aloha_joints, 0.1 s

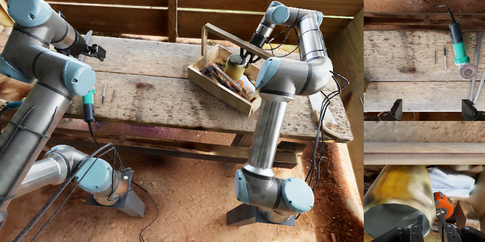R joints 83 -36 39 -60 -74 -155, 698 -238 126, -50 33 -80, -58 -81 3, 26. L joints 71 -126 112 -102 -81 -16, 372 421 412, 46 1 -89, -1 100 1, 87. Camera -180 44 963, 50 3 -86, 9 -100 2
[1.247, -2.208, 1.961, -1.784, -1.413, -0.283, 1.00, 1.448, -0.625, 0.680, -1.041, -1.299, -2.710, 0.30]

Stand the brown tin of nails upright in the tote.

[1.247, -2.208, 1.961, -1.784, -1.413, -0.283, 1.00, 1.446, -0.637, 0.673, -1.026, -1.291, -2.697, 0.30]
